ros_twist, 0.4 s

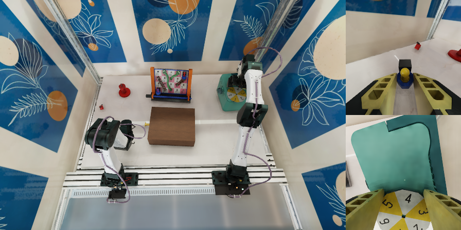R 511 -397 165, 29 -5 -95, -18 -98 0, 74. L 316 395 48, 58 76 -28, 81 -58 10, 29. Camera -146 7 973, 50 0 -87, -2 -100 -1

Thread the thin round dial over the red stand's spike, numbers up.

right_twist: {linear: {x: -0.004, y: -0.004, z: 0.090}, angular: {x: 0.11, y: -0.33, z: -0.31}}
right_gripper: {position: 0.065}
left_twist: {linear: {x: 0.118, y: -0.106, z: 0.110}, angular: {x: -0.07, y: -0.06, z: -0.36}}
left_gripper: {position: 0.000}
